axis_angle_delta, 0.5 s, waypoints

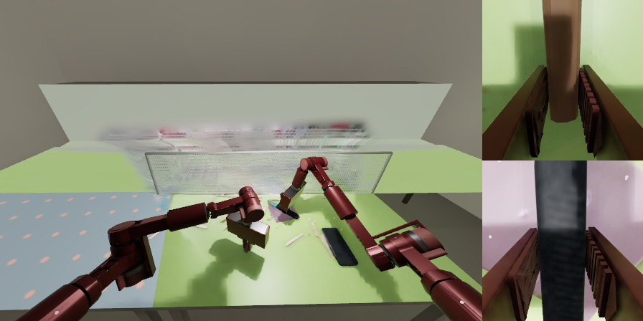R 668 -235 25, 10 11 -99, 74 -68 0, 26. L 473 -28 16, 4 -3 -100, -49 -87 1, 17. Base. Camera 52 2 671, 87 0 -50, 0 -100 0

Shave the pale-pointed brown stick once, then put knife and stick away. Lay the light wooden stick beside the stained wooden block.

right gripper: 4.4
left position: 0.0 0.0 0.0; gripper: 3.7
base: 0.0 0.0 0.0
